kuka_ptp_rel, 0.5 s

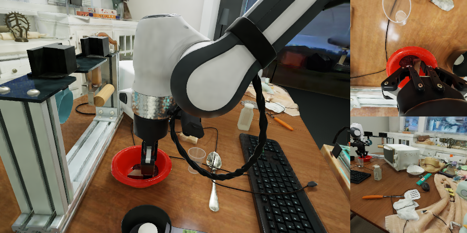R joints 25 41 -6 -101 6 143 -8, 624 229 33, 1 0 -100, -40 92 -1, 30. Camera 461 560 374, 28 -85 -45, -93 -36 10

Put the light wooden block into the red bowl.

PTP_REL {A1 0.30, A2 -7.15, A3 -0.87, A4 -2.33, A5 -0.82, A6 -4.75, A7 0.37}
GRIP(31.6)
